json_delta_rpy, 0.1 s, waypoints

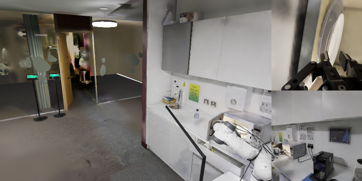R 489 -531 92, 17 -89 -42, 18 -39 90, 27. Camera -409 1308 1060, 84 -47 -27, -49 -87 0

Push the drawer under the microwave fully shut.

{"arm": {"position": {"x": -39.9, "y": 93.1, "z": 12.6}, "rotation": {"roll": 0.6, "pitch": -0.1, "yaw": -1.2}}}
